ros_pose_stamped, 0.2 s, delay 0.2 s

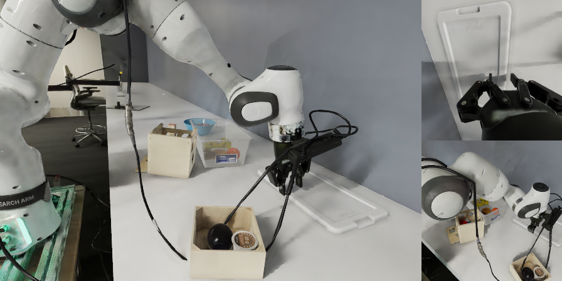R 687 -231 31, 25 0 -97, -97 4 -25, 55. Camera 225 -662 366, 40 86 -32, 91 -41 3
pose: {position: {x: 0.6867, y: -0.2308, z: 0.0309}, orientation: {x: -0.689, y: 0.714, z: -0.086, w: 0.090}}
gripper: {position: 0.0552}

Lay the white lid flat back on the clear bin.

pose: {position: {x: 0.6957, y: -0.2330, z: 0.0154}, orientation: {x: -0.689, y: 0.713, z: -0.092, w: 0.092}}
gripper: {position: 0.0549}
